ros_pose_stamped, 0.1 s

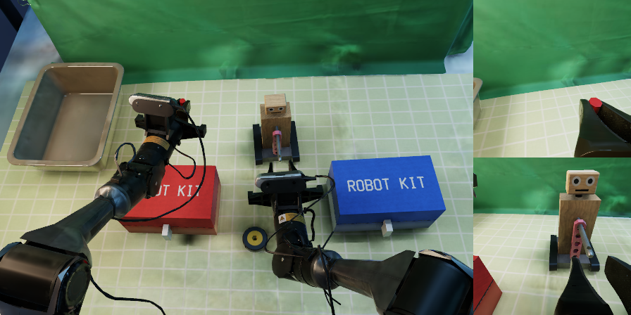R 387 -4 110, 95 10 -28, 11 -99 0, 35. L 501 202 176, 94 -18 -30, -19 -98 0, 11. Camera -2 5 851, 49 10 -87, 5 -100 -8
right_pose: {position: {x: 0.3867, y: -0.0042, z: 0.1095}, orientation: {x: -0.798, y: -0.043, z: -0.600, w: 0.033}}
right_gripper: {position: 0.0347}
left_pose: {position: {x: 0.5013, y: 0.2021, z: 0.1761}, orientation: {x: 0.802, y: -0.079, z: 0.589, w: 0.056}}
left_gripper: {position: 0.0114}

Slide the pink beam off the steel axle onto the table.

right_pose: {position: {x: 0.3870, y: -0.0051, z: 0.1161}, orientation: {x: -0.791, y: -0.040, z: -0.610, w: 0.032}}
right_gripper: {position: 0.0338}
left_pose: {position: {x: 0.5015, y: 0.2020, z: 0.1761}, orientation: {x: 0.803, y: -0.079, z: 0.589, w: 0.056}}
left_gripper: {position: 0.0000}
